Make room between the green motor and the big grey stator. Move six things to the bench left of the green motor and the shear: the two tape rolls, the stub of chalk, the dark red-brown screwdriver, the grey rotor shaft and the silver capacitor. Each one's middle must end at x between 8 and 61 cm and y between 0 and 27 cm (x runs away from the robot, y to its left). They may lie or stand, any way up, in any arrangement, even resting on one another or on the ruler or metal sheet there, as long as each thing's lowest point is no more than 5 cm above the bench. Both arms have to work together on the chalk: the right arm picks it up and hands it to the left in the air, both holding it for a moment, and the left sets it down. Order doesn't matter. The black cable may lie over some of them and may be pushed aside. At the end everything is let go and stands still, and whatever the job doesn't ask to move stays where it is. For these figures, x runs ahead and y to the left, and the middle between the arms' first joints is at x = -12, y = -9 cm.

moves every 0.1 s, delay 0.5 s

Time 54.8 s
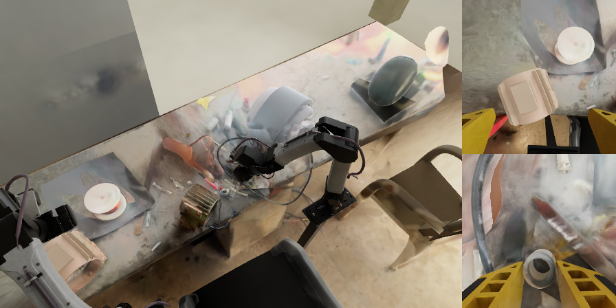C555 R512754411462582542571498570030 L380678320475589537585502553094

R498486500501500501500
R497471500501499503500
R496457501501499504500
R487435498502491507500
R477419496502484509500
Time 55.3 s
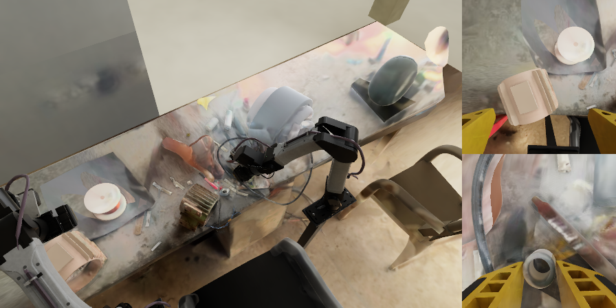C555 R512753411463583541571497570030 L380678320475589537585502553094

R460420492501474509500
R446427490501467508500
R433445488501464506500
R427465487501463503500
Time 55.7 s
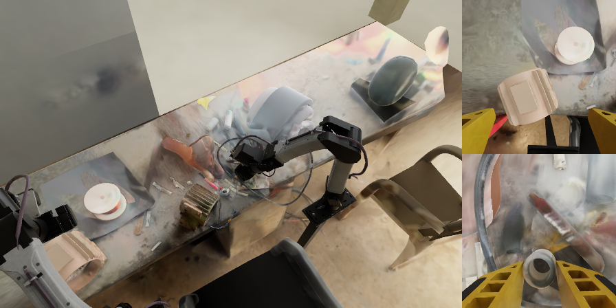C555 R513749410466585540571495571030 L380678320475589537585502553094

R425485485501463501500
R424492481501463503500
R423498475501465507500
R424504470501466509500
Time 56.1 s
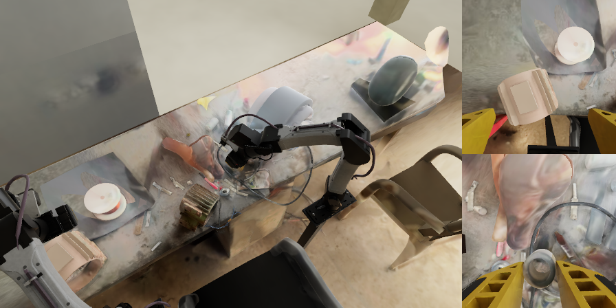C555 R499724409451581533554499584030 L380678320475589537585502553094

R427514465500468509500
R429520463500470510500
R436527460500473511500
R441530457500474511500
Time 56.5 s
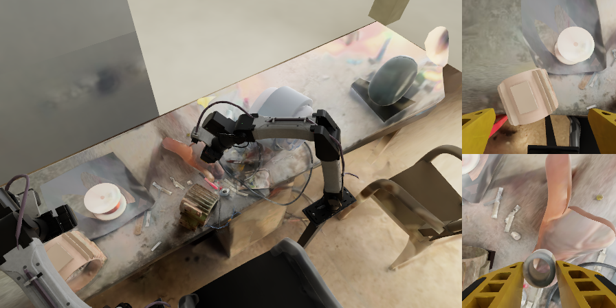C555 R470719406441579513521499598030 L380678320475589537585502553094

R456534460500478508500
R467537465499482505500
R481536474499488501500
R487534481499492500500
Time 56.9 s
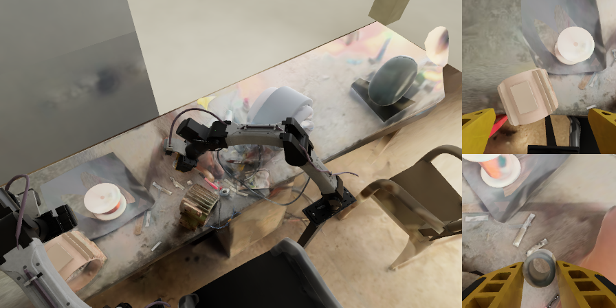C555 R449726398434575498496499600030 L380678320475589537585502553094

R492526486499495500500
R494519489499496500500
R495511492499497501500
R495506494499497502500
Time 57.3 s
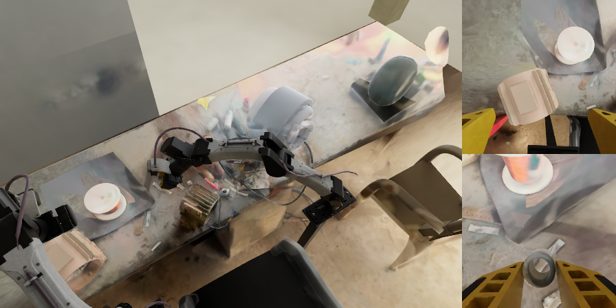C555 R435741386432571485478498597030 L380678320475589537585502553094

R496501496499498502500
R497499497
R497497497499498502500
R497497497499498502500
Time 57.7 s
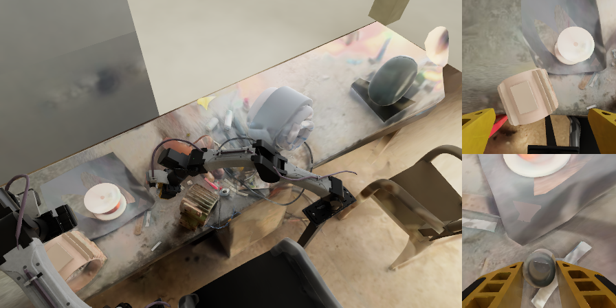C555 R433752382435574483474500597030 L380678320475589537585502553094

R497497497499498502500
R497498497499498502500
R497498497
R499499497
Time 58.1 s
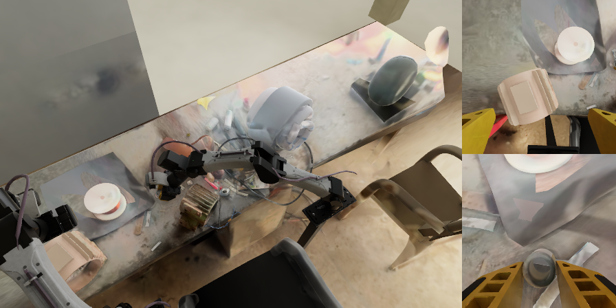C555 R433753382435574483474500597030 L380678320475589537585502553094

R500500498
hold
hold
hold
hold
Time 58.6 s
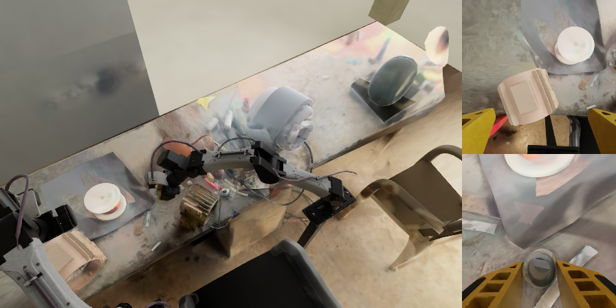C555 R432752382434573482474500596030 L380678320475589537585502553094

hold
R501502500
R501502500
hold
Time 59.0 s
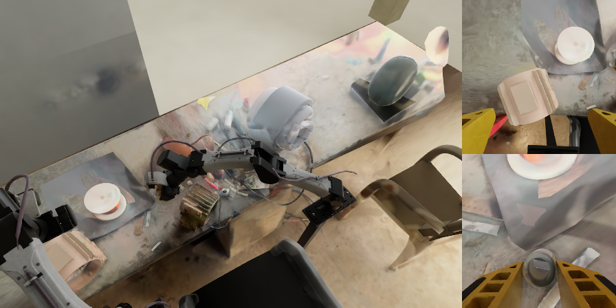C555 R432752381433572481473500596030 L380678320475589537585502553094

R501502500
R501502500
hold
R501502500
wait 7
R500500500500500500514
R500500501500500500514
R500500501500500500509
hold
hold
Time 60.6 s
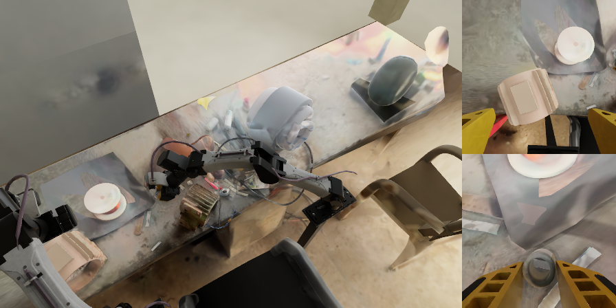C555 R432752381434572481473500596030 L380678320475589537585502553094

hold
R500491503500500501500
R501483505501500502500
R503466510501500504500
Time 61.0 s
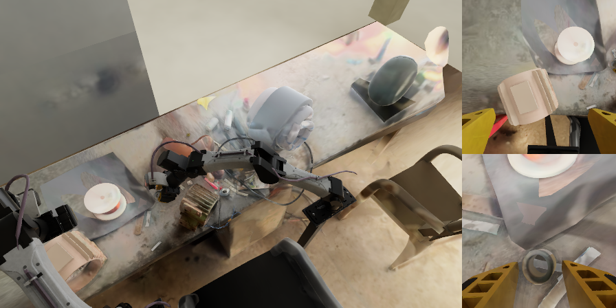C555 R432752381434572481472500596043 L380678320475589537585502553094

R504449515501500506500
R513427523501504507500
R520408532501508508500
R537405544501514505500
R551414551501520500500
R565432549500524496505
R571445545501526495505
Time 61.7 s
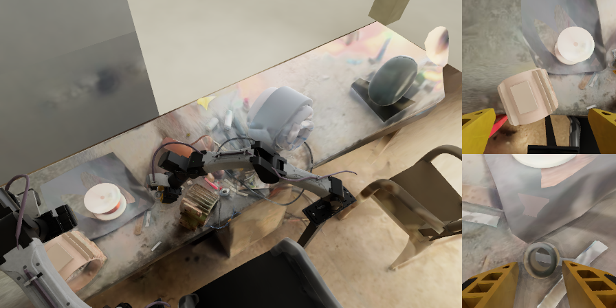C555 R434753381436574480471501596043 L380679320475589537585502553094

R575460533501524496500
R576468525502523498500
R571481513502519501500
R565490506503516503500
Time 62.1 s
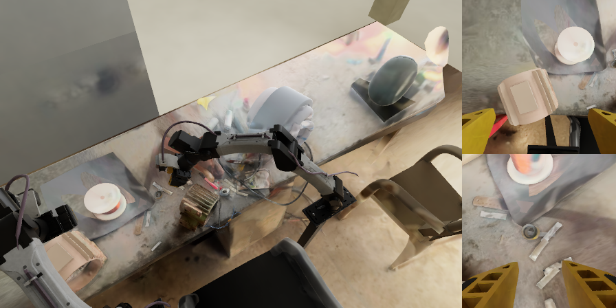C555 R447731390435575487481500598044 L380679320475589537585502553094

R561503499503513503505
R559512493503511504505
R549523488503510504500
R540532481503509504500
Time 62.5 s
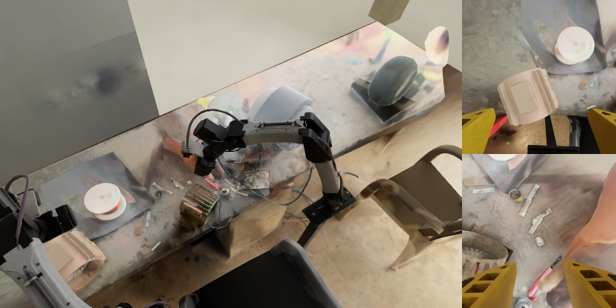C555 R474723397440580501502500600047 L380679320475589537585502553094

R525531482502508503500
R518527487501508502500
R508513495502508503500
R506507498501507503500
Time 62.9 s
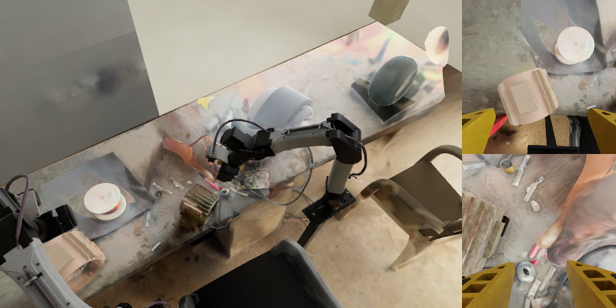C555 R494731393438578508510498599052 L380679320475589537585502553094

R504502502501506502500
R502499504501506501500
R500496505501505501500
R500495505501504501500
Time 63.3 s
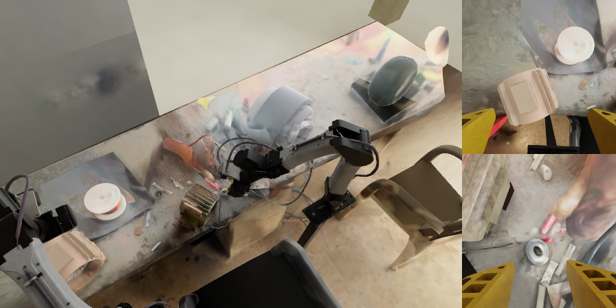C555 R500742386437577510512497599052 L380679320475589537585502553094

R499495505501504502500
R499495505501504502500
R500495504501503501500
R500496502
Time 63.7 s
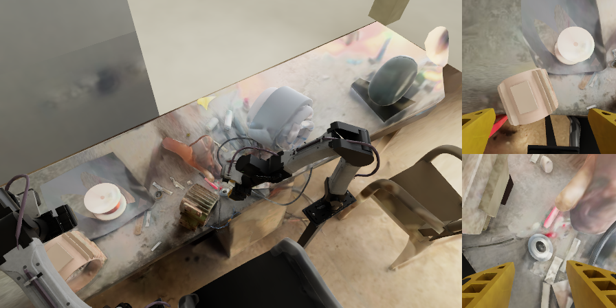C555 R502744385437577512515496599052 L380679320475589537585502553094

R499496501
R499496500
R499496500
R499496500
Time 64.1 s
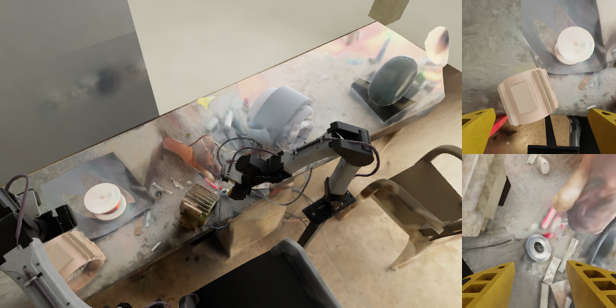C555 R502744386437576514517496598052 L380679320475589537585502553094

R499496499
R499496500
R499497500
R499498500
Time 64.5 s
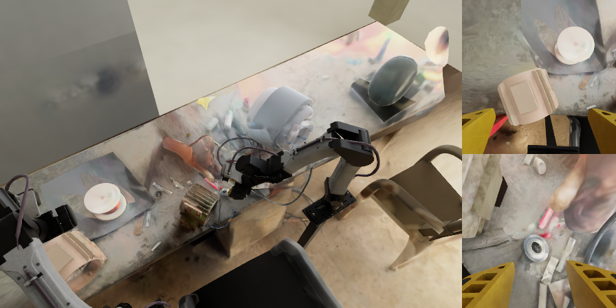C555 R502744386437576515518495598052 L380679320475589537585502553094

hold
hold
R497501499499496501500
R495504499499493501500
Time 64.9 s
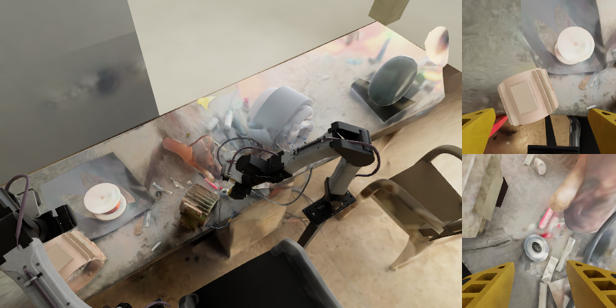C555 R502744386437576515518495598052 L380679320475589537585502553094

R494506499499490500500
R494509498499488499500
R493512499499486499500
R492514499498485500500
R491513499498484501500
R493511498498486500500
R493511498499487500500
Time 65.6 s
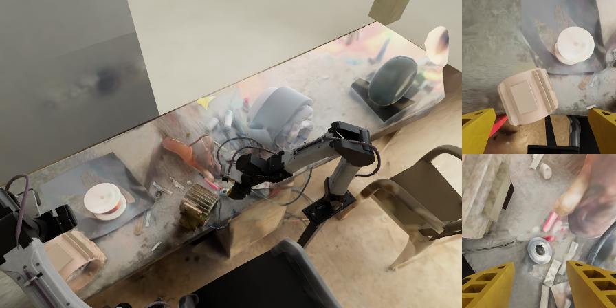C555 R501743385435575511512496599052 L380679320475589537585502553094

R492511499499487501500
R491511500499486502500
R491511500498487502500
R491511500498488502500
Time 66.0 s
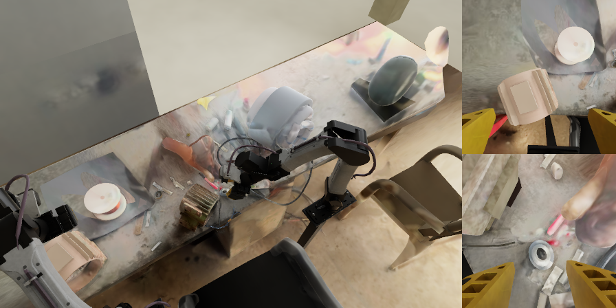C555 R500745385434575504501496600052 L380679320475589537585502553094

R491511500498489501500
R492512500498490501500
R492512501498490501500
R494510501499492501500
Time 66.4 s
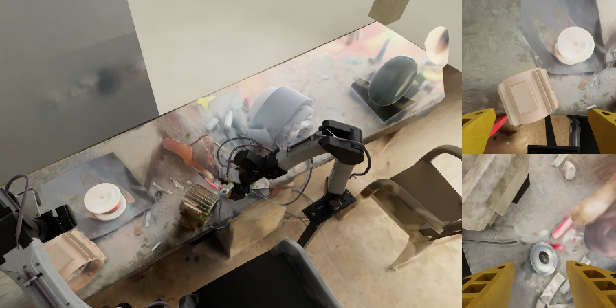C555 R498748385433574496491497599052 L380679320475589537585502553094

R495510501499494501500
R495511501499495501500
R496514502498496500500
R497516502498497500500
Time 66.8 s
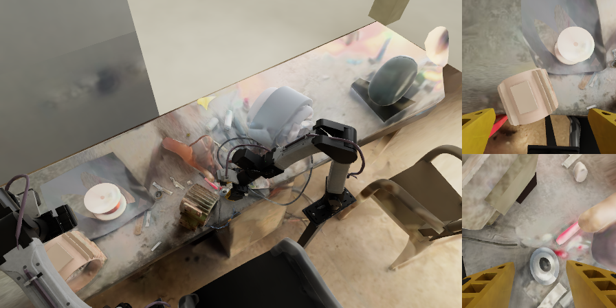C555 R497750385433574490482497598052 L380679320475589537585502553094

R497515503
R499516502
R501517502498498498500
R502518502498498498500
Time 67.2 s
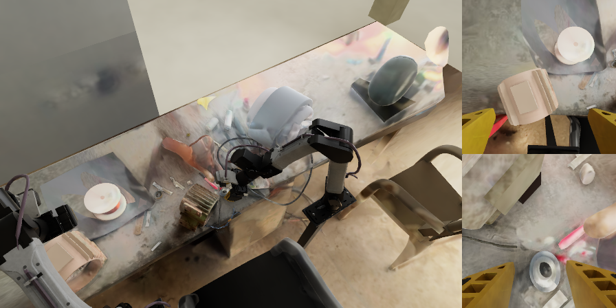C555 R496752384433573487477497597052 L380679320475589537585502553094

R502518502
R503515502
R504514501
R504512501
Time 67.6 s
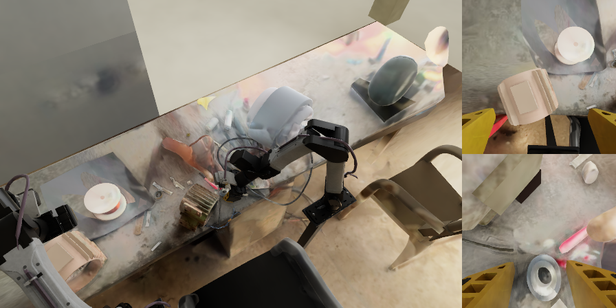C555 R494754385432572486476497597052 L380679320475589537585502553094

R504513501498499498500
R504513501498499498500
R504513501498499498500
R505512501498499497500
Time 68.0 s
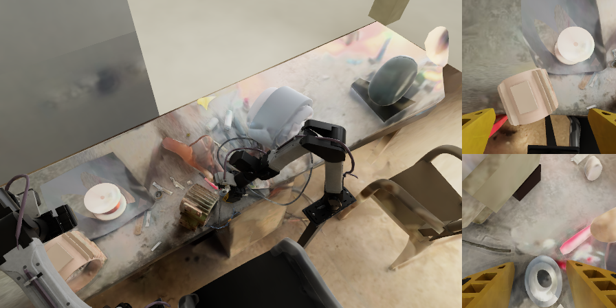C555 R494755385432572486476496597052 L380679320475589537585502553094

R500500500500500500500
R500500500500500500500
hold
hold
R503500501501500498500
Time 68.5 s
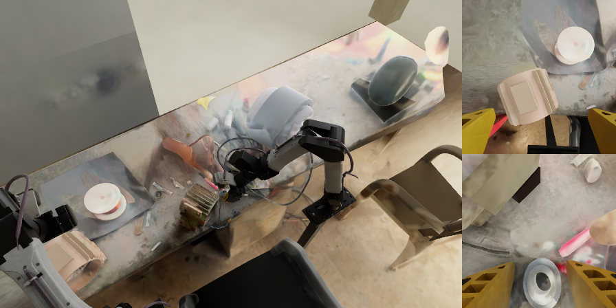C555 R493755385431571484475498597052 L380679320475589537585502553094

R506500501501500496500
R507500501501500496500
R506499501502500498495
R505499502502500498495
R505499502502500498490
R505498503502501499490
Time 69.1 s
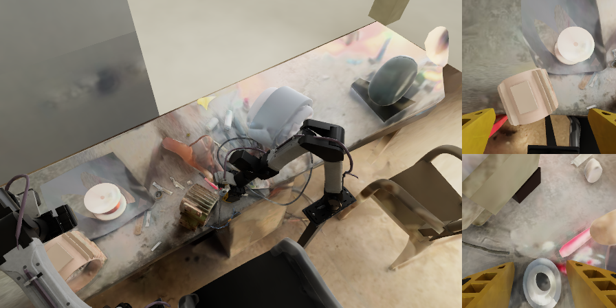C555 R493755385431571484475498597052 L380679320475589537585502553094

R504498503502502499490
R505500504502502498490
R504499503502502499490
R503499503501501499495
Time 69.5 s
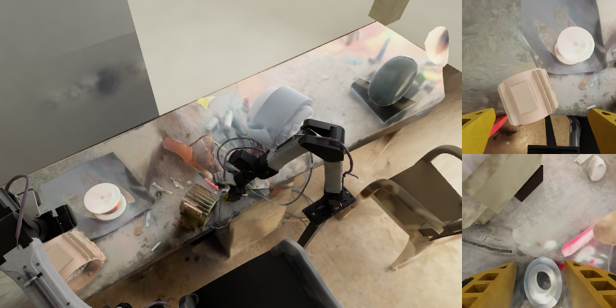C555 R494755384433572482474499596044 L380679320475589537585502553094

R502499502501501500495
R501499501501501500495
R501500501500501500505
hold
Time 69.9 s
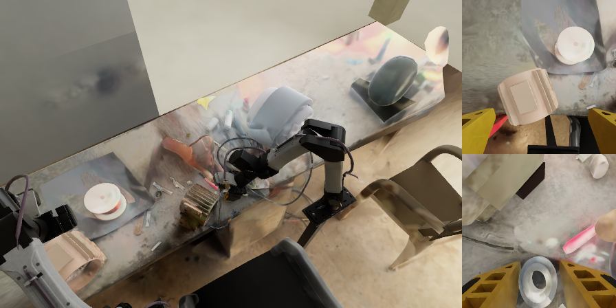C555 R495755384434573482474499596038 L380679320475589537585502553094

hold
hold
R499493500
R499487500500500501500
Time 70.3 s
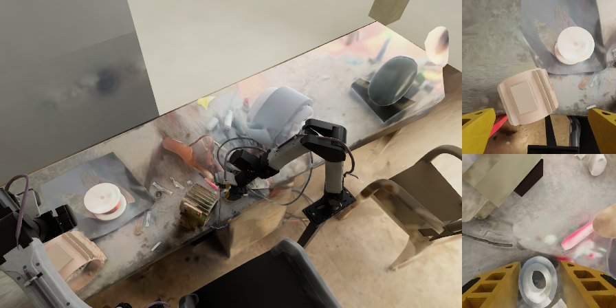C555 R495755385434573484474499597038 L380679320475589537585502553094

R498471499
R495457499500500504500
R484434504500505506500
R473416510500509507500
R456410519500513507500
R447413523500516507500
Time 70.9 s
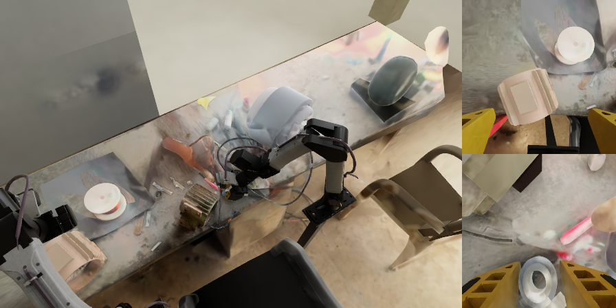C555 R498755385438577485476499597038 L380679320475589537585502553094

R441430526500516505500
R439449527499516503500
R433473525499516503500
R426482523500516505500
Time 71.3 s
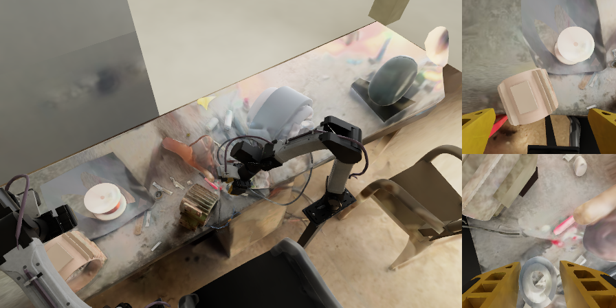C555 R498742387441580489481500598038 L380679320475589537585502553094

R419493517501514509500
R415502511501513512500
R415513500501510515500
R416520492501509516500
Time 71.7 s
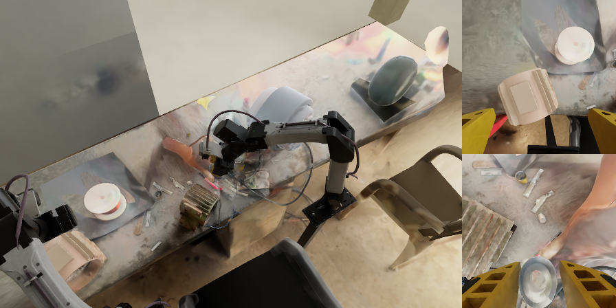C555 R482721396439579500497498600038 L380679320475589537585502553094

R421526487500509517500
R423529484500509518500
R436534487499507516500
R448537490498506513500
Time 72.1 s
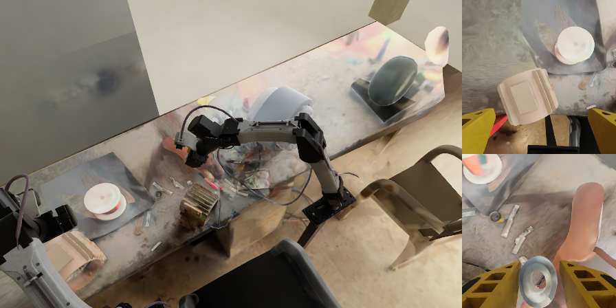C555 R458722405434574512513495599038 L380679320475589537585502553094

R464536497498504509500
R473531501498502507500
R479522500498500506500
R482514500498499506500
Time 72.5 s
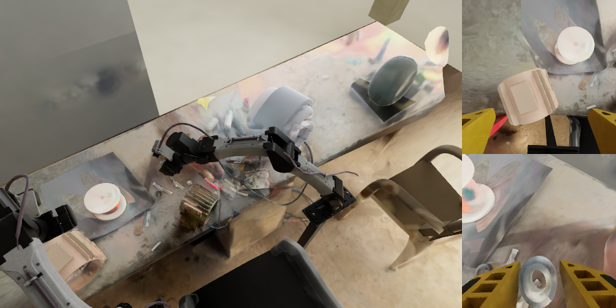C555 R431736404423560522523495597038 L380679320475589537585502553094

R485506498498499506500
R487502498498499506500
R489500498498499505500
R490499498498499505500
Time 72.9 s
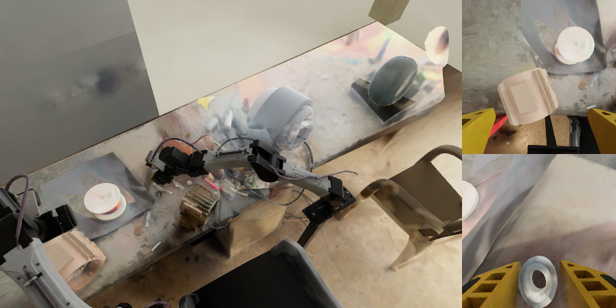C555 R424752405423558524527496596038 L380679320475589537585502553094

R491499497498499504500
R492500497498499504500
R492499497498498504500
R492500497498499504500
